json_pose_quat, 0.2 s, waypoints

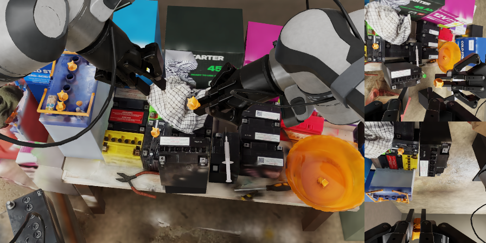R 432 -23 367, 0 76 -65, -100 0 0, 14. L 446 69 422, -2 -54 -84, -5 -84 54, 34. Camera 11 10 1049, 49 1 -87, 0 -100 -1
{"right": {"position": [0.432, -0.023, 0.367], "rotation": [0.297, -0.642, 0.642, 0.296], "gripper": 0.014}, "left": {"position": [0.446, 0.069, 0.422], "rotation": [0.279, 0.960, -0.024, -0.001], "gripper": 0.034}}

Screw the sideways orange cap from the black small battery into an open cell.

{"right": {"rotation": [0.297, -0.642, 0.642, 0.297], "gripper": 0.000}, "left": {"position": [0.433, 0.049, 0.427], "rotation": [0.311, 0.950, -0.001, -0.003]}}
